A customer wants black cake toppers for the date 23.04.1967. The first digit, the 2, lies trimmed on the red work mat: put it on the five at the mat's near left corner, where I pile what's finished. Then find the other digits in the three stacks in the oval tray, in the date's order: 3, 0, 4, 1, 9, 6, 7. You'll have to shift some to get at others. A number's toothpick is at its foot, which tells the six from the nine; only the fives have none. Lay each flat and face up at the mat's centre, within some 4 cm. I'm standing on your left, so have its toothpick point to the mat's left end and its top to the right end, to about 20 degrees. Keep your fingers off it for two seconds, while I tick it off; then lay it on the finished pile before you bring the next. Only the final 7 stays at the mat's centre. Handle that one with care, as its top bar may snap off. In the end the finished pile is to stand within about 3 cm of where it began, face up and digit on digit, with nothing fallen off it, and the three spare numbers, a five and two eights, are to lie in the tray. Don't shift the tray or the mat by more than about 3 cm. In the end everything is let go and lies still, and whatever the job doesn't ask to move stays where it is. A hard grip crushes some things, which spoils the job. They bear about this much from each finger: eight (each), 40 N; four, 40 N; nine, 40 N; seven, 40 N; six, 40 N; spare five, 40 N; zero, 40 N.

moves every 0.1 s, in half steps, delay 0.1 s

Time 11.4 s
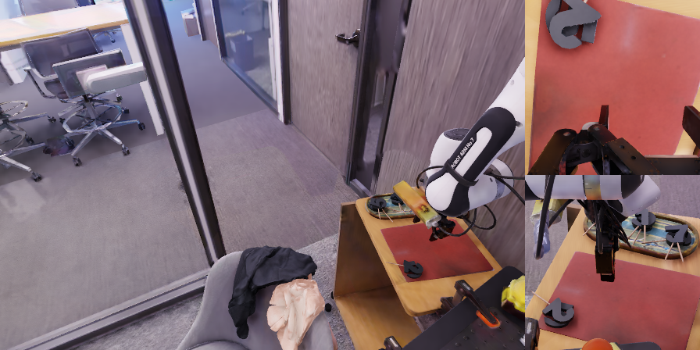C540 R605697407499600503457497590071e616537347

R543516595495376498500
R544522597493374498500
R545526599493374498500
R547528604493374498500
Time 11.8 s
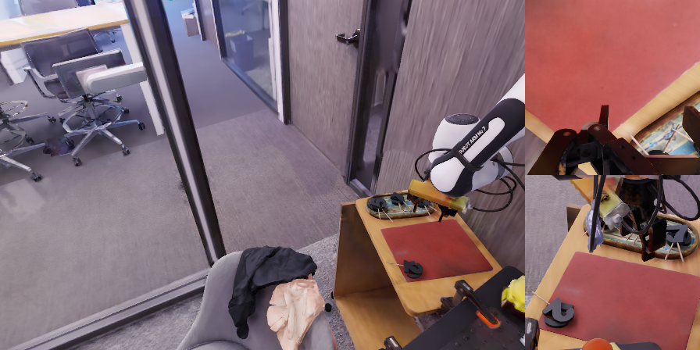C540 R612696421500600502412499548071e625542349

R546536609494380500500
R546542615494386500500
R538552599494418500500
R528560581494448500500
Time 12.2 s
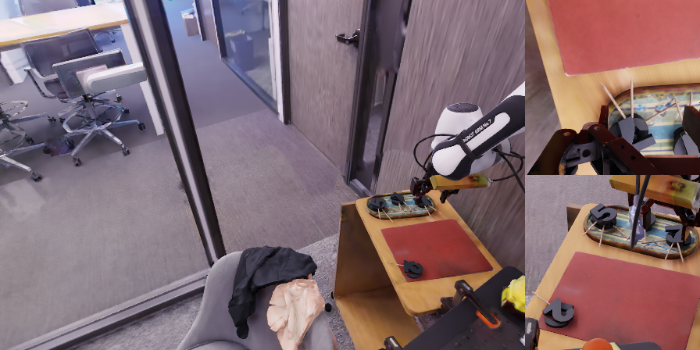C540 R621699437500600502400500493071e634552353

R511562551494470500500
R497558528494482500500
R492544513494488500500
R492528507494490500500
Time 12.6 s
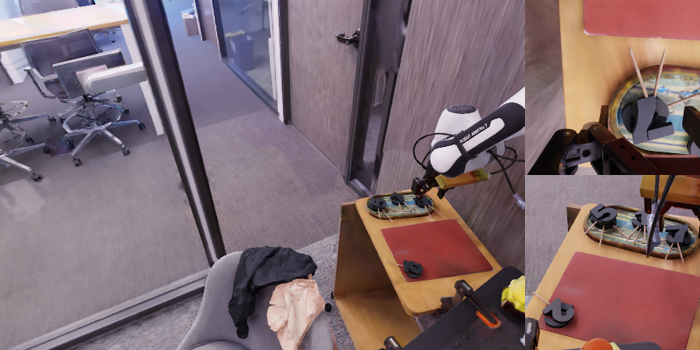C540 R623705442499600502401499486071e636559356

R491516505493492498500
R492510503495492498500
R492510501493492498500
R491510499493492498500
